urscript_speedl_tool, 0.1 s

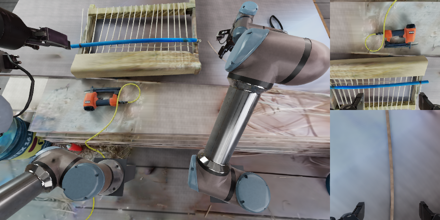R 386 793 676, 0 100 0, -81 0 -58, 88. L -328 326 318, 2 87 50, -100 0 4, 88. Camera 866, -2 94 34, 100 2 0

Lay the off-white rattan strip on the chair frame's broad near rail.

speedl(in_tool([-0.002, 0.002, -0.005, 0.00, 0.00, 0.00]), a=5) # right
rq_move(0) # right
speedl(in_tool([0.000, 0.000, 0.000, 0.00, 0.00, 0.00]), a=5) # left
rq_move(0) # left
